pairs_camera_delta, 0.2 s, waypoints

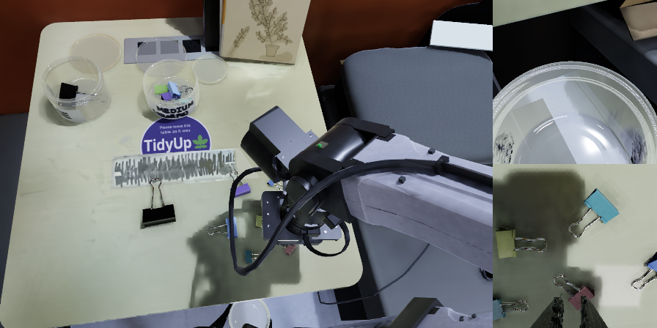R 67 105 535, -6 43 90, 100 2 6, 14. L 4 267 599, 31 -61 73, 93 36 -9, 71. Camera 566, 7 -42 -90

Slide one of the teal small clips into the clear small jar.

R: position x=-20 y=+23 z=-12 rotation rx=-0.4 ry=+1.7 rz=+2.9 grip=-1 | L: position x=+0 y=+0 z=+0 grip=-6
